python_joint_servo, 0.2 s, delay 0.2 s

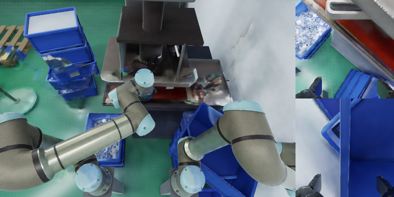R joints -3 -78 117 -135 -79 -55, 156 -774 -37, 19 -10 -98, 59 81 3, 88. L joints 33 -102 111 -107 -79 84, 391 -10 162, 25 -2 -97, 62 -76 17, 87. Camera -85 -12 935, 54 -2 -84, 1 -100 3
right.servo_j([-0.048, -1.362, 2.046, -2.356, -1.384, -0.965])
right.gripper.move(0.088)
left.servo_j([0.584, -1.789, 1.937, -1.870, -1.379, 1.474])
left.gripper.move(0.087)

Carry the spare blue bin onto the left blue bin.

left.servo_j([0.461, -1.579, 1.921, -2.086, -1.467, 1.934])
